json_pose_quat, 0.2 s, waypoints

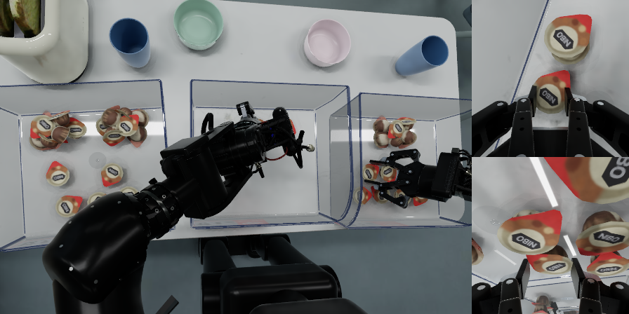R 304 -263 29, 20 54 -82, -93 36 0, 49. L 419 31 24, 29 -33 -90, -93 -32 -19, 35. Camera 302 195 709, 7 -16 -98, -3 -99 16
{"right": {"position": [0.304, -0.263, 0.029], "rotation": [0.248, -0.539, 0.787, 0.172], "gripper": 0.049}, "left": {"position": [0.419, 0.031, 0.024], "rotation": [0.046, 0.780, -0.583, 0.221], "gripper": 0.035}}

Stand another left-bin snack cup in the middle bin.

{"right": {"position": [0.304, -0.262, 0.020], "rotation": [0.247, -0.538, 0.788, 0.172], "gripper": 0.047}, "left": {"position": [0.418, 0.031, 0.023], "rotation": [0.046, 0.780, -0.583, 0.222], "gripper": 0.050}}
